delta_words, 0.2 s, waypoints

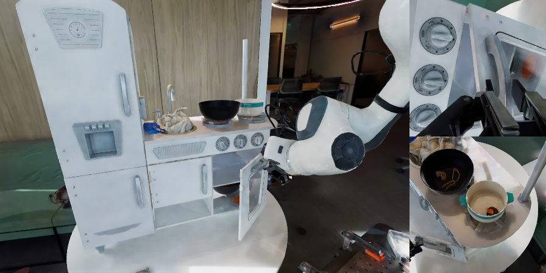R 204 318 635, -18 49 85, 36 84 -41, 29. Camera 453, -1 31 95, 100 3 0

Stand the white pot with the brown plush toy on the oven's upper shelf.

R left 17 up 40 near 23 tipnear 1 cw 10 tipleft 4 close 3
